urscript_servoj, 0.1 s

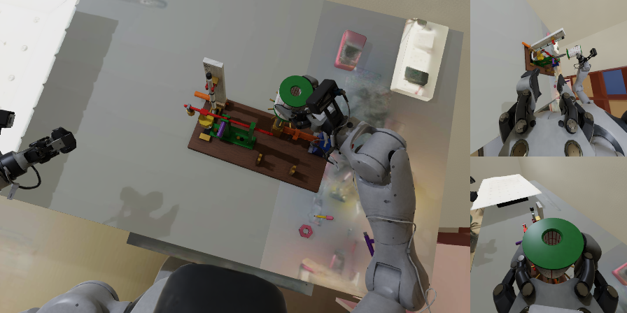R joints -21 -55 49 -86 -15 -26 40, 571 -39 331, 44 88 -17, 89 -45 0, 85. L joints -14 33 7 -107 -61 -18 -55, 335 439 304, 74 -63 -24, -14 -49 86, 32. Camera 242 4 1031, 21 6 -98, 26 -97 0
servoj([-0.3708, -0.9547, 0.8585, -1.5088, -0.2647, -0.4591, 0.7056]) # right
rq_move(76) # right
servoj([-0.2376, 0.5822, 0.1176, -1.8727, -1.0701, -0.3172, -0.9629]) # left
rq_move(188) # left

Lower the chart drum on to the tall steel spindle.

servoj([-0.3840, -0.9687, 0.8650, -1.5036, -0.2860, -0.4555, 0.6945]) # right
rq_move(161) # right
rq_move(187) # left
